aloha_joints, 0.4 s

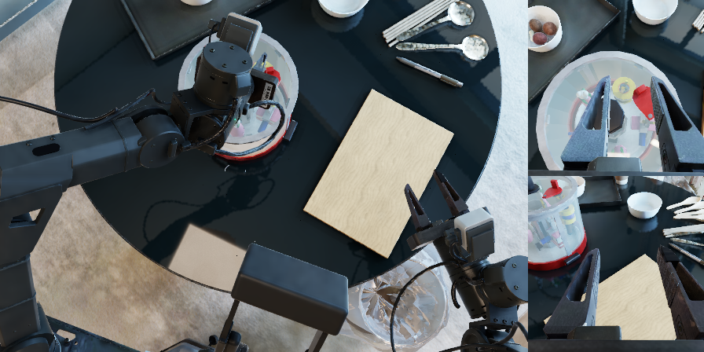R joints 13 86 -30 -71 27 -13, 421 -175 241, 75 64 -17, 65 -76 0, 44. L joints -39 97 -91 1 38 -4, 509 137 281, 82 0 -58, -1 -100 -1, 31. Camera 239 19 960, 15 6 -99, 34 -94 0
[-0.684, 1.691, -1.588, 0.017, 0.671, -0.072, 0.31, 0.229, 1.496, -0.527, -1.239, 0.477, -0.229, 0.44]

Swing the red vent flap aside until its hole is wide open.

[-0.752, 1.907, -1.728, 0.013, 0.964, -0.307, 0.30, 0.229, 1.496, -0.527, -1.239, 0.477, -0.229, 0.44]
